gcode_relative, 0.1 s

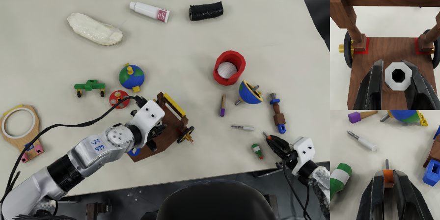R 233 -278 10, 83 42 -36, 45 -89 0, 10. L 298 32 87, 43 -63 -64, -83 -56 0, 20. Camera 94 49 686, 37 -5 -93, -13 -99 0

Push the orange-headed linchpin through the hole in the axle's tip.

T1 G91 G1 X3.3 Y9.9 Z8.5 A-1.2 B0.1 C3.3 S0.0
T2 G91 G1 X0.0 Y0.0 Z0.0 A0.0 B0.0 C0.0 S0.0
